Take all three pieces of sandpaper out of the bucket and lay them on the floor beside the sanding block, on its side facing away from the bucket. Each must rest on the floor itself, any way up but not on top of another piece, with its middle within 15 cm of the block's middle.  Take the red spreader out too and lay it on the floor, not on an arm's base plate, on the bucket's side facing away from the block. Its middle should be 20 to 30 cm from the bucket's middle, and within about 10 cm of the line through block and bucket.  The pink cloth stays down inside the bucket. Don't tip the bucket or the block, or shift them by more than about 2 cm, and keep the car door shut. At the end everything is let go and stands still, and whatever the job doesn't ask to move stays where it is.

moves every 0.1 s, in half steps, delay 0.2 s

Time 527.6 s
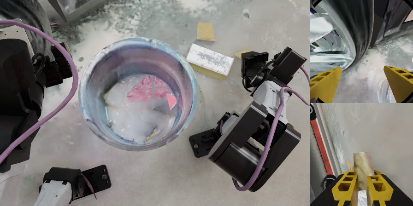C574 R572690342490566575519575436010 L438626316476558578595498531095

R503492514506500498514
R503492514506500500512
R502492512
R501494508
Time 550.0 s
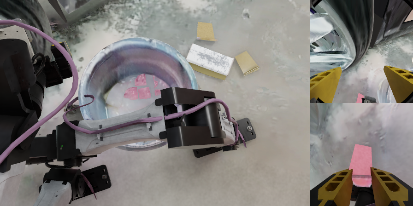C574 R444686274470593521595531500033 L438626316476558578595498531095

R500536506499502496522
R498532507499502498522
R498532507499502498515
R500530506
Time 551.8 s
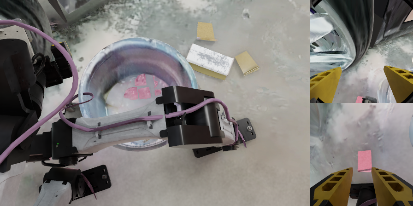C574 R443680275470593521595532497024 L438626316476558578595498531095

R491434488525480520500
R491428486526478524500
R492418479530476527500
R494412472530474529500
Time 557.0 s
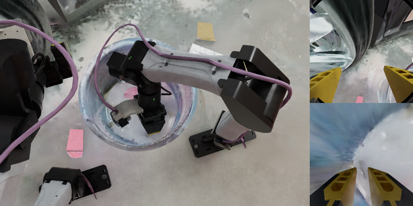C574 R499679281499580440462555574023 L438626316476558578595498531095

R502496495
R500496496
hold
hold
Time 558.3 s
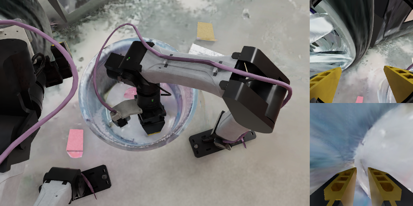C574 R500677282503584446471553580023 L438626316476558578595498531095

R518504536540526465500
R519506538542526465500
R520508535542526465500
R520516535542526463500
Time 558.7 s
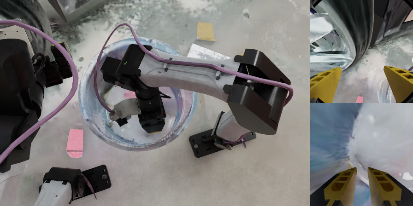C574 R503678284513590458486543589023 L438626316476558578595498531095

R520522535542526463500
R514534531537522469500
R508540527532518477500
R505542524528514483500
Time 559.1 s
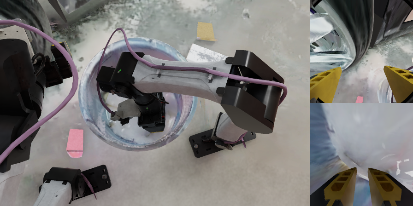C574 R506681286526592470502530595023 L438626316476558578595498531095

R501540521524512489500
R497536520519508495500
R494532519516506498500
R492530518515504501500
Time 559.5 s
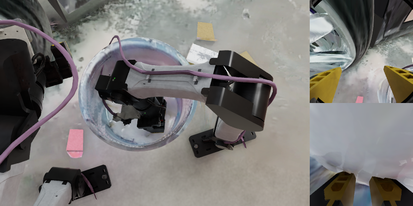C574 R508686287532591475509523597023 L438626316476558578595498531095

R491528516513504501500
R491528516513502501500
R493528515513502499500
R493522515513502499500
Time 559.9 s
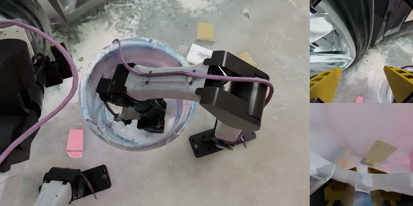C574 R508689287532592477511521597023 L438626316476558578595498531095

R493516515511502500500
R493510515511502500500
R495508515511500500500
R495508515511500500500
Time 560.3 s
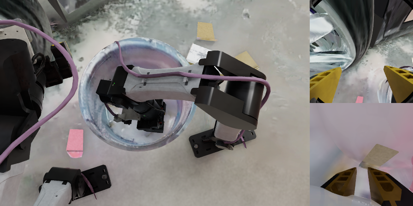C574 R508691288533592477511520597023 L438626316476558578595498531095

R495508515509500501500
R496506512509500501500
R497504508
R500502504
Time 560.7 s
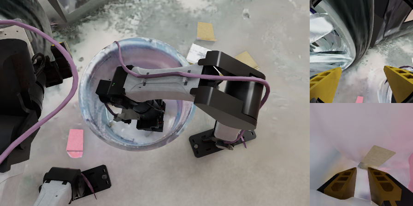C574 R507692289533592480511517598023 L438626316476558578595498531095

hold
hold
hold
hold
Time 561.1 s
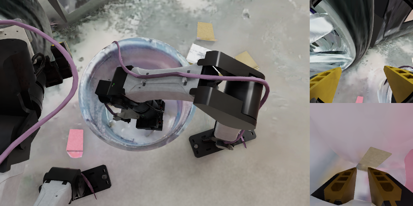C574 R507692290533593482511515598023 L438626316476558578595498531095

hold
R496500501503506507500
R493500505505510513500
R490500508510514520500
R483494511512516525500
R480494514515516528535
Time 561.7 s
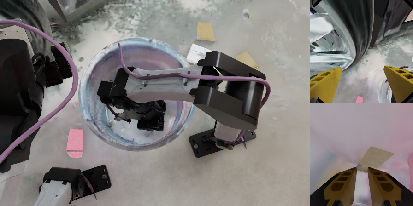C574 R508693289530594483513514598023 L438626316476558578595498531095

R478496515515518528535
R479496517515518528519
R481498512512518525500
R480498514513518527500
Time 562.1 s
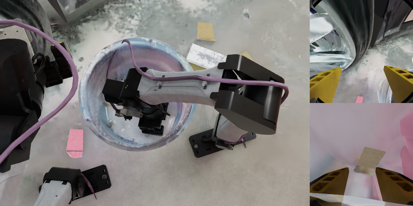C574 R507693291518598488519509598057 L438626316476558578595498531095

R477498517514518527500
R475496518515518528500
R473494519515518528500
R472494521516520530500
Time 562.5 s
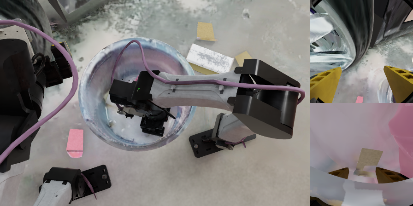C574 R506694291508599492526506596058 L438626316476558578595498531095

R472494521518520532500
R471494524518520532500
R471492524518518532500
R472494521516514524500
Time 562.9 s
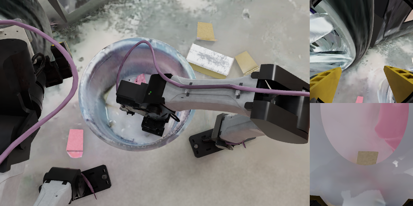C574 R505695292496600498533504594058 L438626316476558578595498531095

R475496518511510517500
R480496514509506512500
R483496513508504510500
R483496513505504509500
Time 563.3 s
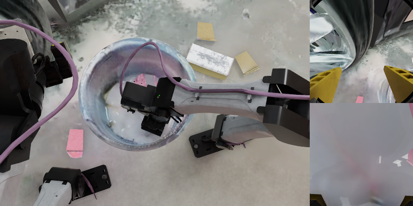C574 R504695293490600501537502593058 L438626316476558578595498531095

R483494513505502509500
R485494512505502509500
R485494510505502509500
R488494509505502507500
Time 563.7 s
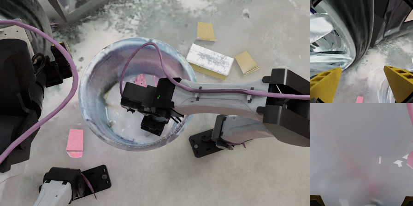C574 R503695294489599503537502593058 L438626316476558578595498531095

R491494505
R497496503
hold
hold
